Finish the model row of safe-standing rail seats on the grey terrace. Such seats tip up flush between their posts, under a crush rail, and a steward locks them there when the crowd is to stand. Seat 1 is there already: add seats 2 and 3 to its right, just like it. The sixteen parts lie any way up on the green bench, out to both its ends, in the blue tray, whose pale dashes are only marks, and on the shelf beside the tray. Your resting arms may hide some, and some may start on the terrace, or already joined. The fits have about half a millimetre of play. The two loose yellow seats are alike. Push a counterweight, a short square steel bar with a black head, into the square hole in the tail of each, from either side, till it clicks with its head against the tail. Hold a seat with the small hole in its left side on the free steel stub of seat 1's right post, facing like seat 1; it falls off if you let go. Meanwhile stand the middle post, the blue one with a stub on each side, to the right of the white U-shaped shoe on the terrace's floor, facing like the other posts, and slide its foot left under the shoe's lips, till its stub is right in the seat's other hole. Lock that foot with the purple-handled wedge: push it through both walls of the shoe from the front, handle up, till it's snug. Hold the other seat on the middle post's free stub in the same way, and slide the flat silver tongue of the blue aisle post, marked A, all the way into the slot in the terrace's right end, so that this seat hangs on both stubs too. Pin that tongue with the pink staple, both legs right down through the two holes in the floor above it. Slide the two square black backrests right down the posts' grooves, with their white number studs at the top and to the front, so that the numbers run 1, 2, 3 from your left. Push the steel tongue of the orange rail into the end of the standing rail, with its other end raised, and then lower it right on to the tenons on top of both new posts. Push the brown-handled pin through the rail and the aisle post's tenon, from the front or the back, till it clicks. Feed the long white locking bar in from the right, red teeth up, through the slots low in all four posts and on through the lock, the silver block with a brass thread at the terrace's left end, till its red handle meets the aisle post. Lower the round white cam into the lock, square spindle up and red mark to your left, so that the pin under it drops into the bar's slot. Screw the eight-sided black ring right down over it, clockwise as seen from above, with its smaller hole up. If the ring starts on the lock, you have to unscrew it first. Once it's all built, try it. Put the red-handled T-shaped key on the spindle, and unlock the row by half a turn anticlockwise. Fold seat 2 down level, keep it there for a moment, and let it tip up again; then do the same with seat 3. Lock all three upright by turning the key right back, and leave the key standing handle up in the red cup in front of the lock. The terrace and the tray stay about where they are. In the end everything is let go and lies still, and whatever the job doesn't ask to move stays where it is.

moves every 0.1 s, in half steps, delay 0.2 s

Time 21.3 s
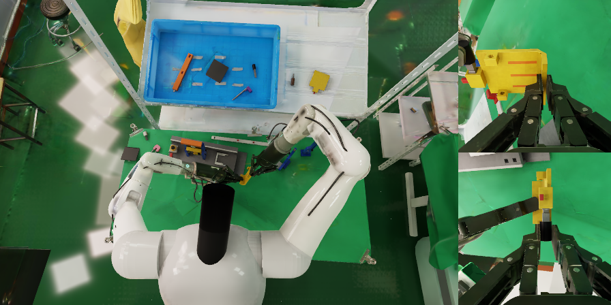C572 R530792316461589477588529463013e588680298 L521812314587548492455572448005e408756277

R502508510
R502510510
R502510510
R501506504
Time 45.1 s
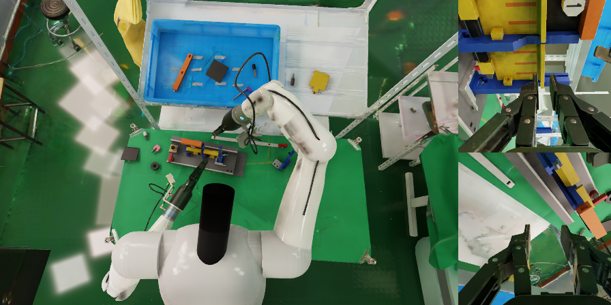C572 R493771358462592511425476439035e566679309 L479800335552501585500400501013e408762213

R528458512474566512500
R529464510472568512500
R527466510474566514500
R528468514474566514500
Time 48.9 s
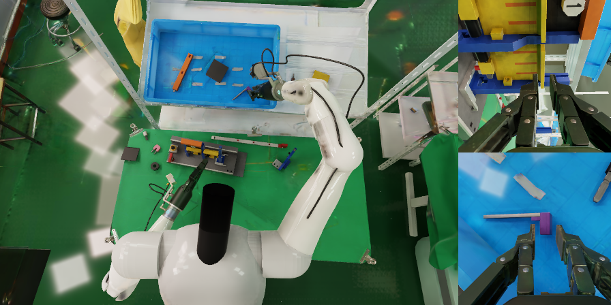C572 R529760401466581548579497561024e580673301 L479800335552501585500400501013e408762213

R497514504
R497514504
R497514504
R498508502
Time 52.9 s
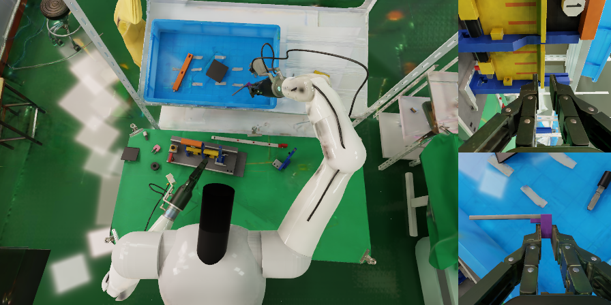C572 R526750399463579549581502559012e582669298 L479800335552501585500400501013e408762213

R466464418477518545490
R464474404467518542490
R467494398460516536490
R467526400457516532490
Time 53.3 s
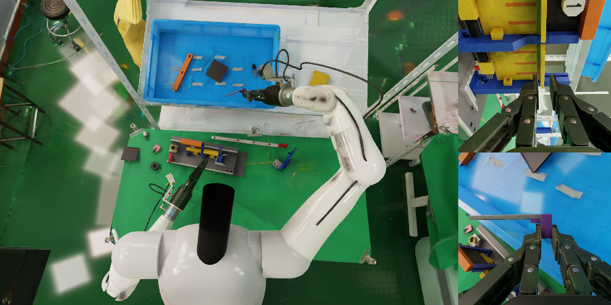C572 R520745386447572544583533545012e592671292 L479800335552501585500400501013e408762213

R469548408453520531490
R474574419449522531490
R476580428449524531490
R480588434447530530490
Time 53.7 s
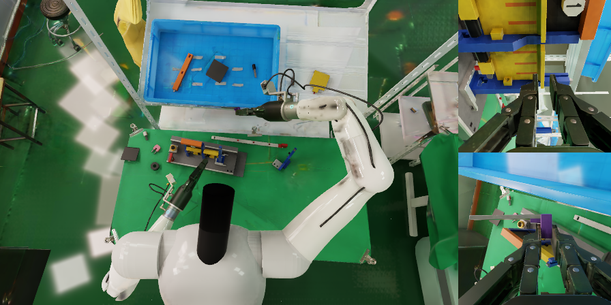C572 R513750367434569530575563518012e598676288 L479800335552501585500400501013e408762213

R483588441447532528490
R488590444447534528490
R492590446445536528490e521578481
R501592441444538526490e522576475
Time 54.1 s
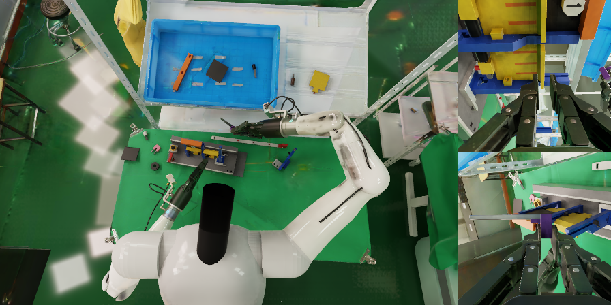C572 R508769353424562519555578471012e602689286 L479800335552501585500400501013e408762213

R503586442444538524490
R504584436442538524490
R504584430442538524490
R499584423440538523490
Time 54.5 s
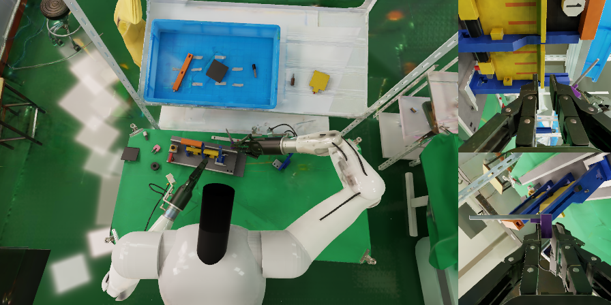C572 R508787341418555517528564429012e606703281 L479800335552501585500400501013e408762213

R492582416440536523490
R477576414442532522490
R468574416444530520490
R449568422449526519490
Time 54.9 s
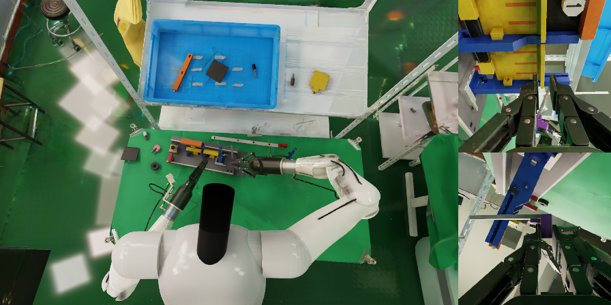C572 R506803325414548518497530405012e607715275 L479800335552501585500400501013e408762213

R434564425453524519490
R450548458474512512490
R472540486491502503490
R483526506
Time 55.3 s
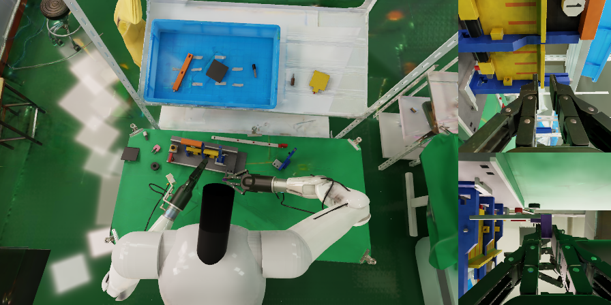C572 R496816311412543517480499402012e605726272 L479800335552501585500400501013e408762213

R482524497
R490518499
R490512499
R494506497
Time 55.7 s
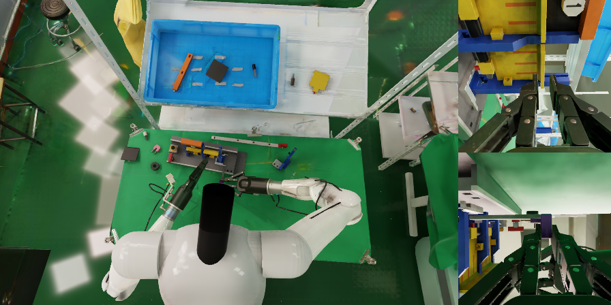C572 R494820313412544517480499402012e602730273 L479800335552501585500400501013e408762213

R497502495
hold
hold
hold
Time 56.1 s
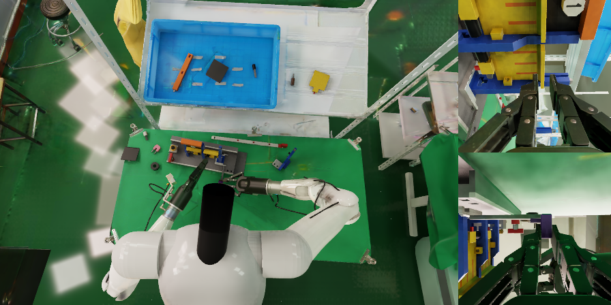C572 R493821312412544517480499402012e600733273 L479800335552501585500400501013e408762213

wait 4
R498504500499500504490
R498508500500502510490
R498510500500500512490
R498510498499500510490
R496504501
hold
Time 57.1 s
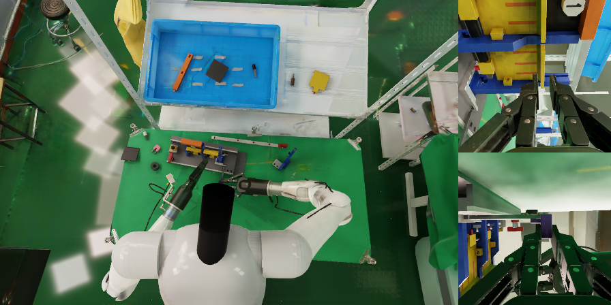C572 R494823313409538518480498402012e597738272 L479800335552501585500400501013e408762213

hold
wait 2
R502502500
R504502503
R503502509
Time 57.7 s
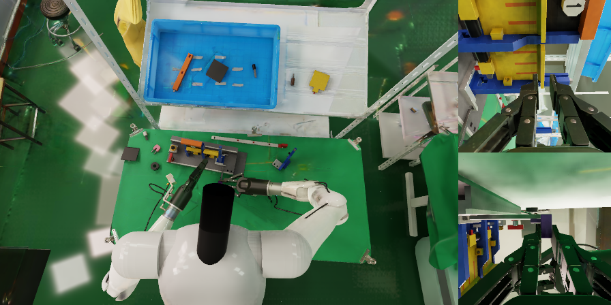C572 R493823313409537518480497402012e595740273 L479800335552501585500400501013e408762213

R504502513
R504504511
R504504511
R504502513
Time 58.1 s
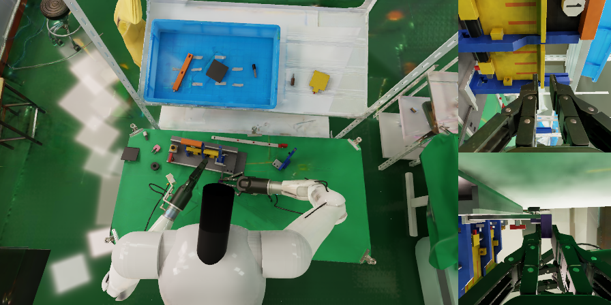C572 R493823314409536518480497402012e594741273 L479800335552501585500400501013e408762213

R504502515
R504504513
R506504517502500498490
R505504523
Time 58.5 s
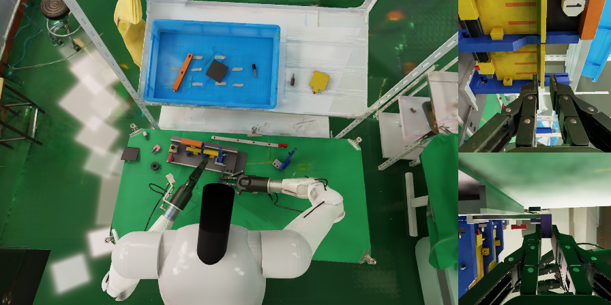C572 R494823315408536517481497402012e592741275 L479800335552501585500400501013e408762213

R506502527
R500500500500500500490
R500500500
hold
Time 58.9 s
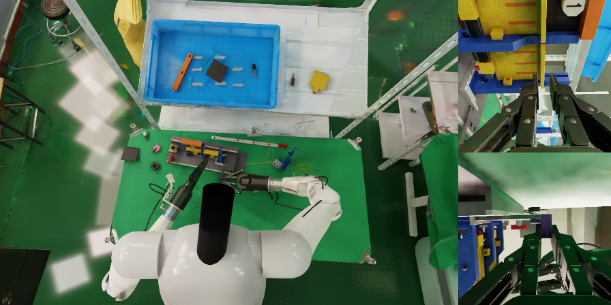C572 R494823316408536516482497402012e591742276 L479800335552501585500400501013e408762213

hold
hold
hold
R499502504
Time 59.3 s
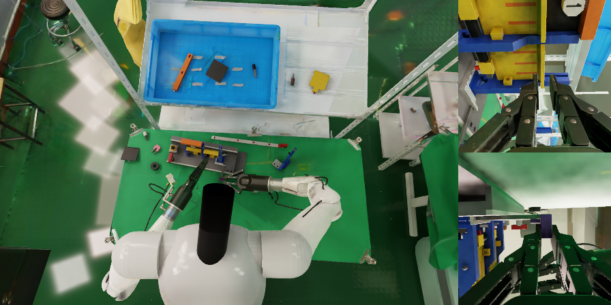C572 R494823316408536516482497402012e591742276 L479800335552501585500400501013e408762213

R499504504500502498490
R499504504e509494495
R500504502
R500504502
R502504502
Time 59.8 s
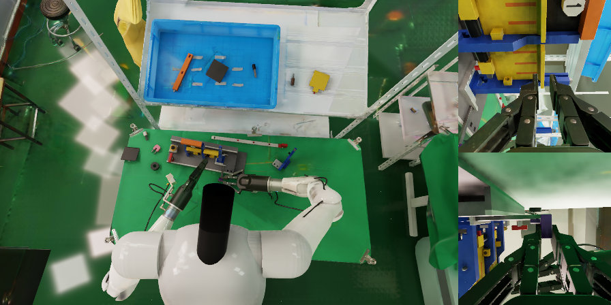C572 R494824316408537517481497402012e592742275 L479800335552501585500400501013e408762213

R502504502
R502504502
R502504502
R502502502
R502500500
hold
R503502505
R503502507
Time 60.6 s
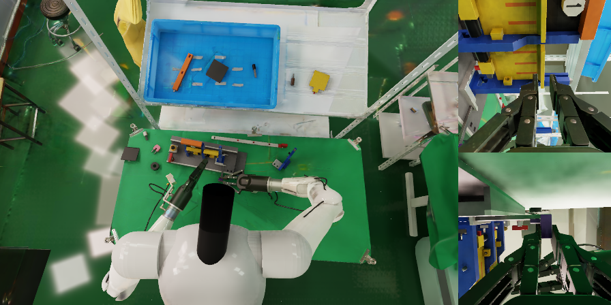C572 R493824316409537517481497402012e592742275 L479800335552501585500400501013e408762213

R501502506
R500500500
hold
hold
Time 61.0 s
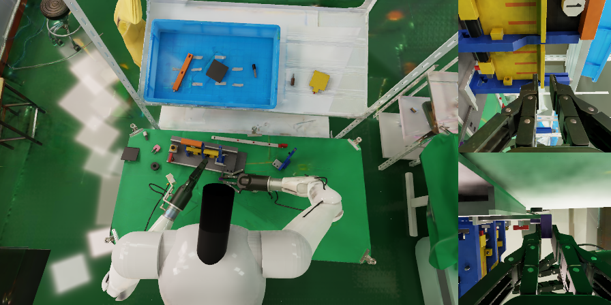C572 R494824317409537517480497402012e592742275 L479800335552501585500400501013e408762213

hold
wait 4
R500502502
R501502504
R503502509
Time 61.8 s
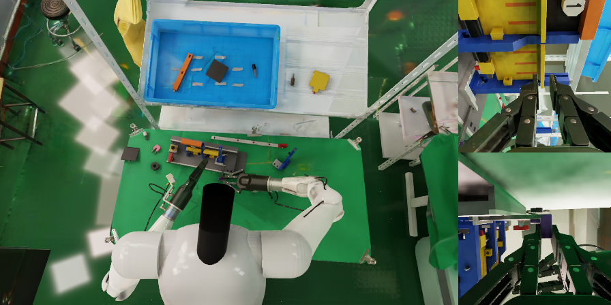C572 R494824317409537517481497402012e592741275 L479800335552501585500400501013e408762213

R502502512
R502502516
R503502521
R504502525
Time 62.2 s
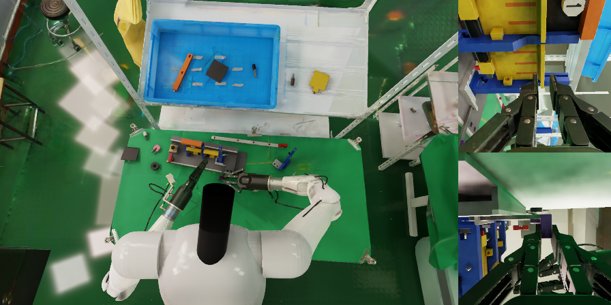C572 R494824318408537516482497402012e590742276 L479800335552501585500400501013e408762213

R500500500500500500490
R500500500
hold
hold
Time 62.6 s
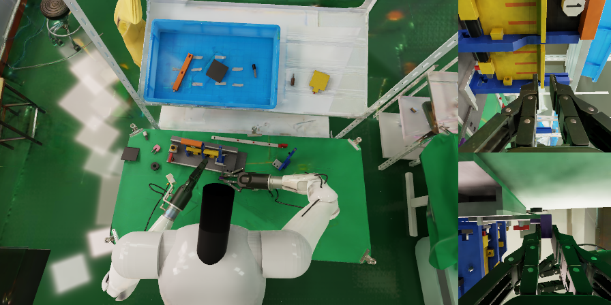C572 R494824318408537516482497402012e589743277 L479800335552501585500400501013e408762213

hold
R500500500
R499502496
R499502494
R497502491498502498490
R497502493
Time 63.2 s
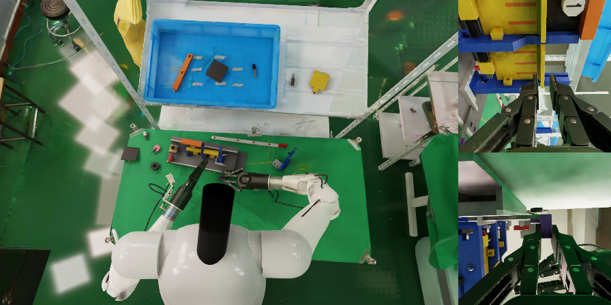C572 R494824318408537516482497402012e590742277 L479800335552501585500400501013e408762213

R499502494
R499502494
R499502492
R499502492
